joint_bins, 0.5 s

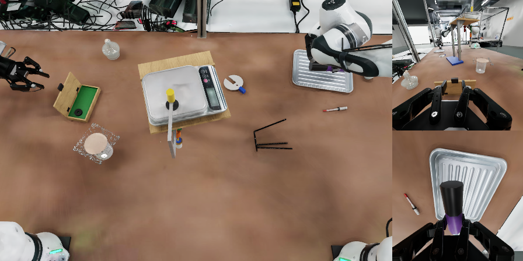R joints -6 52 18 -71 -42 114 -63, 746 -544 80, 0 -40 -92, 100 -2 1, 40. L joints 11 62 31 -65 -72 59 147, 601 607 145, -18 -93 -31, -98 20 -4, 45. Camera 3 0 1023, 42 2 -91, 3 -100 -1

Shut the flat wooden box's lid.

131 138 125 133 125 132 132 0 133 134 125 135 124 125 125 129
